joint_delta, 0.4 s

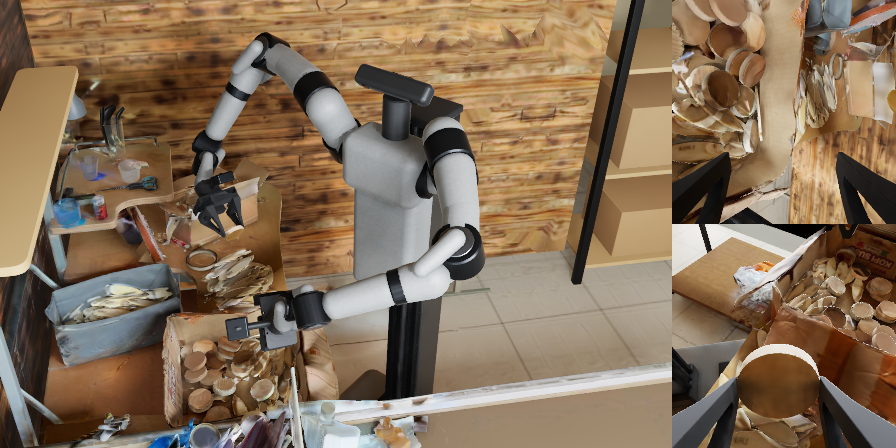R joints -59 107 -99 -98 46 -56 -59, 239 -312 212, 21 85 -49, 98 -20 7, 48. L joints -64 35 -73 -90 113 53 -11, 409 -52 183, -22 -77 -60, -37 -51 78, 66. Torso joints 584. Base. Camera 1260 842 1267, -64 -52 -56, -63 77 0

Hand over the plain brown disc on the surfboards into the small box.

R517632545526363498501494 L425365489617442630596501
